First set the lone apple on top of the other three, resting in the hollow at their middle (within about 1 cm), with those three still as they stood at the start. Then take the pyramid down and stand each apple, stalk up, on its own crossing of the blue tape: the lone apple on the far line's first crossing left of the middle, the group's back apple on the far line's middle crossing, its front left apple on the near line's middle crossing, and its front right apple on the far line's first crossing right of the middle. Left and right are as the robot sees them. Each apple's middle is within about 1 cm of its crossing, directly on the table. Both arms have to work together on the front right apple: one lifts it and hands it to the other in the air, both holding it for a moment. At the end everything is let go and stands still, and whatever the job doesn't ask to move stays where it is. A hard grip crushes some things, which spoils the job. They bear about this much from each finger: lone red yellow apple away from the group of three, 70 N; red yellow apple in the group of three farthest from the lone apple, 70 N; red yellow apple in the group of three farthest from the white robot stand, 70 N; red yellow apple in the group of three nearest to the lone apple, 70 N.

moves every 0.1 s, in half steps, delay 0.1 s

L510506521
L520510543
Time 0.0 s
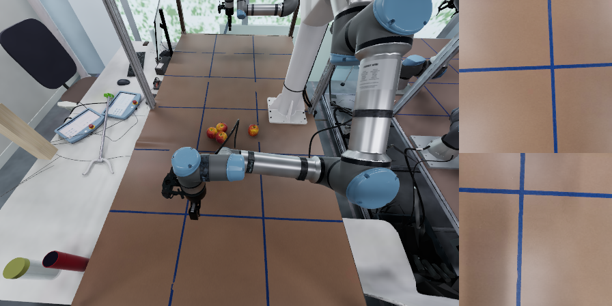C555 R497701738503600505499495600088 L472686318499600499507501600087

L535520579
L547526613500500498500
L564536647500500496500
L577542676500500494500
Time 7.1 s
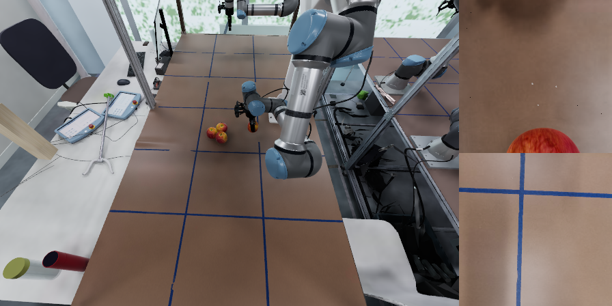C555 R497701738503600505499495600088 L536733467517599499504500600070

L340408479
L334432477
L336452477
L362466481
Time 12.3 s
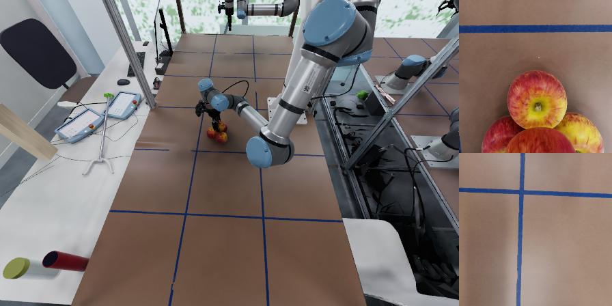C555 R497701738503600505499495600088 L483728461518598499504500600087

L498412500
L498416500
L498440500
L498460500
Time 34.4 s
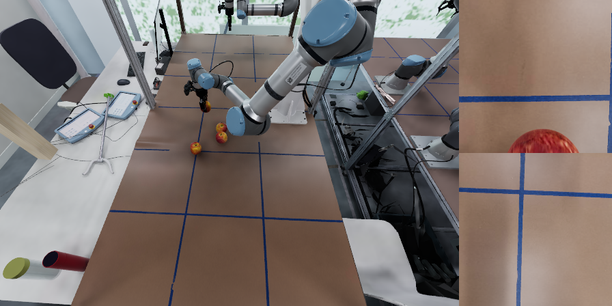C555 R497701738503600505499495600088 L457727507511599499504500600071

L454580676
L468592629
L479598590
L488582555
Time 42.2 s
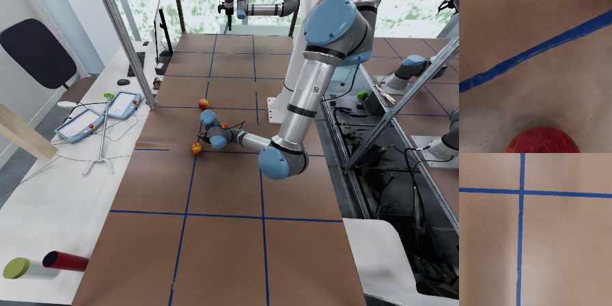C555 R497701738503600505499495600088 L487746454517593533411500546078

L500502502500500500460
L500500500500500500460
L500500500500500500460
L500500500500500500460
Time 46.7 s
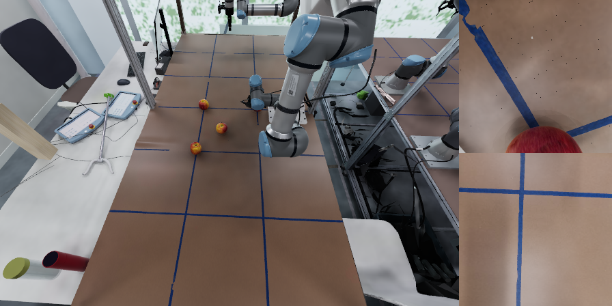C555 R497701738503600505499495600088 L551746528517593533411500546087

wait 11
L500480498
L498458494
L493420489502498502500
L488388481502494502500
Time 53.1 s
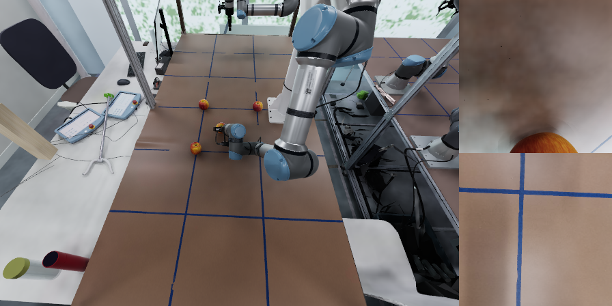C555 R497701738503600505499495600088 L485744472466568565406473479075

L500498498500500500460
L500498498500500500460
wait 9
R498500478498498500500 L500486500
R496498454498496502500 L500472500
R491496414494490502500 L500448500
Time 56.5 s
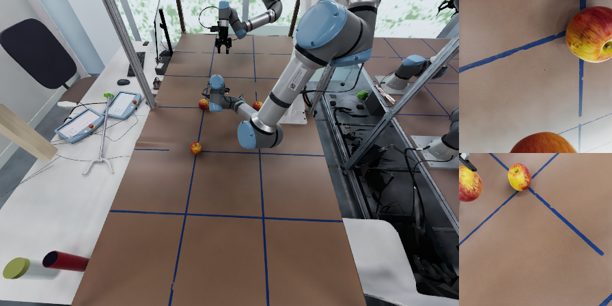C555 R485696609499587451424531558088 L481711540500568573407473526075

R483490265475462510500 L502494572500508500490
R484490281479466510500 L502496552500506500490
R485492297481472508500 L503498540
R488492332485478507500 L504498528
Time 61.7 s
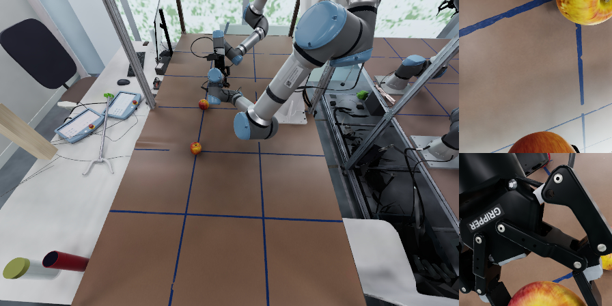C555 R483712549506579439412533533077 L481710550503568573408473529087

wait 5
R492500521 L499486484
R483504543 L497472468
R469508583500504500490 L497444438
R455514618500508500490 L495420412
R443520657502520500490 L495404394
R433524686502532500490 L495394384
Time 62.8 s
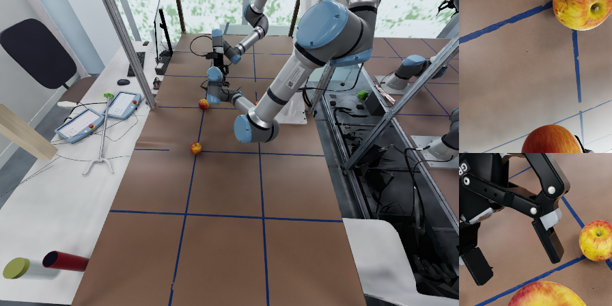C555 R479713559505579439412533535077 L481703542503568573408473529087

R425526707502544500490 L496406396
R420526719502554500490 L497418410
R416526728504562500490 L498438432
R417528732504566500490 L498456450
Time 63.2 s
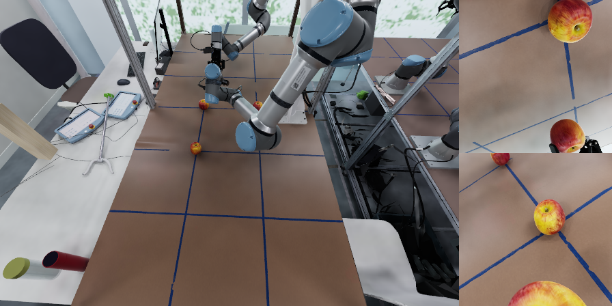C555 R470716583494580440420533551077 L480692530503568573408473529087

R417530732504568500490 L499472468
R417532734504568500490 L499484482
R425554711502562500490 L499492490
R433576688502556500490 L500496496
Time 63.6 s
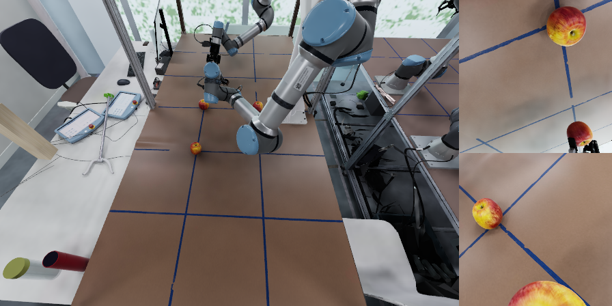C555 R460720610478581445438532572077 L480688526503568573408473529087

R451594640502544500490
R466604599502534500490
R479592562500522500490
R491580535500514500490
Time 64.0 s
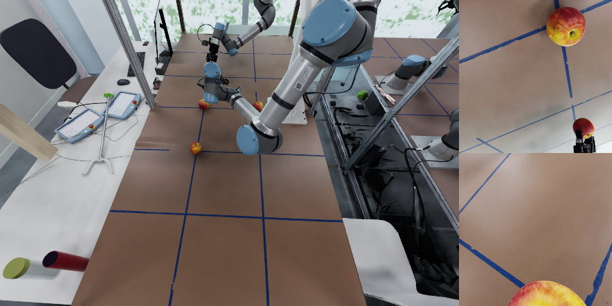C555 R454731627469581451451531582077 L480688526503568573408473529087

R495554516500508500490
R499532508
R500518502
R502508500
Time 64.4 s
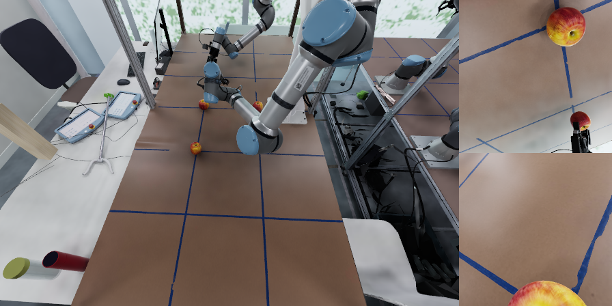C555 R453737629467581452454531583077 L480688526503568573408473529087

R502504500
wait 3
R498516500
R496530498
R496536498
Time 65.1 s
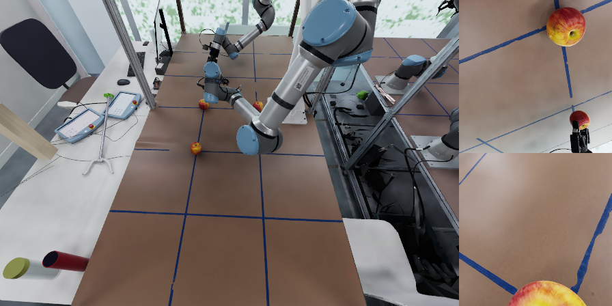C555 R453739629467581452454531583077 L480688526503568573408473529087

R496536496
R496530496
R498524496
R498516496
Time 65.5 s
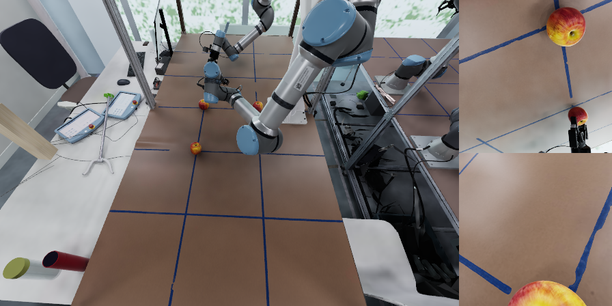C555 R453743629467581452454531583077 L480688526503568573408473529087

R498510498
R498506498500500500514
R498502498500500500510
R498502498500500500510
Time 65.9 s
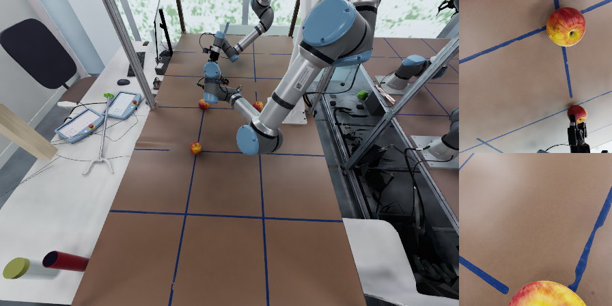C555 R453745629467581452455531583077 L480688526503568573408473529087

R498500498500500500510
R500500498500500500509
hold
hold
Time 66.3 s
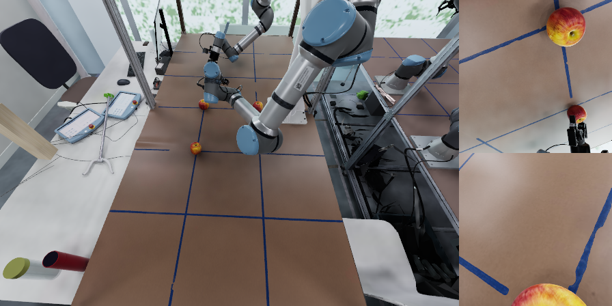C555 R453745628467581452454531583088 L480688526503568573408473529087

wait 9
R501480508
R501460516
R503424532
R502392546
R502376552
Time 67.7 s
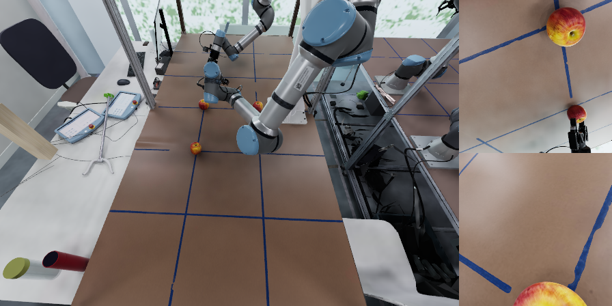C555 R453739630467581452455531583088 L480688526503568573408473529087

R504370552
R504388546
R503406538
R502436526
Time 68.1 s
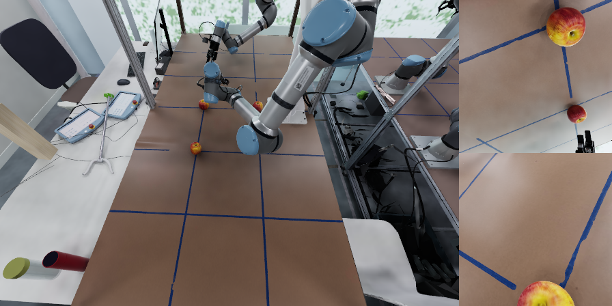C555 R454725636467581452455531583088 L480688526503568573408473529087

R499460516
R499478510
R498488506
R498494504
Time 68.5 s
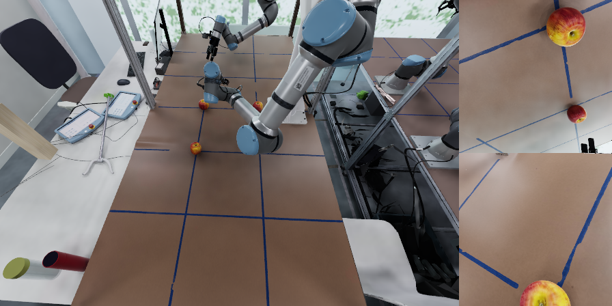C555 R454720638467581452455531583088 L480688526503568573408473529087

R498496504
R498496502
hold
hold
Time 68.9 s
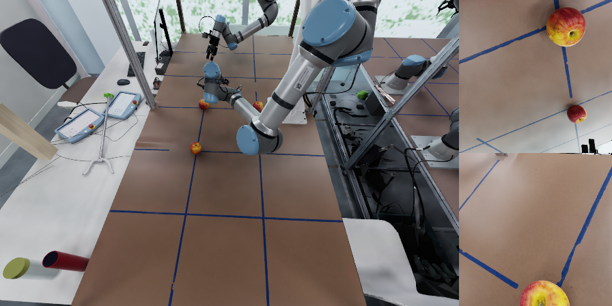C555 R454720638467581452455531584088 L480688526503568573408473529087

hold
hold
hold
hold
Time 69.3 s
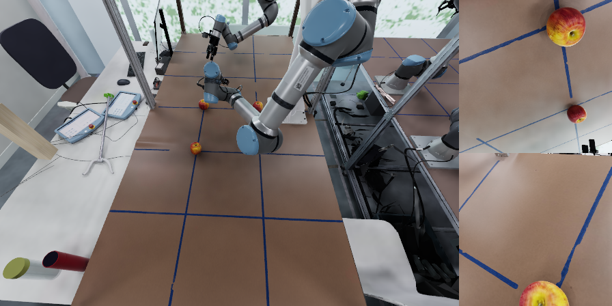C555 R454720638467581452455531584087 L480688526503568573408473529087

hold
hold
hold
hold
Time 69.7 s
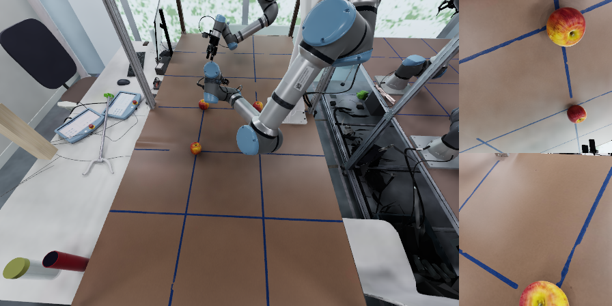C555 R454720638467581452455531584087 L480688526503568573408473529087

hold
hold
hold
hold
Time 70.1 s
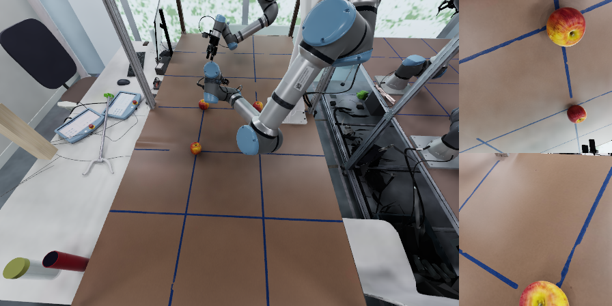C555 R454720638467581452455531584087 L480688526503568573408473529087

done
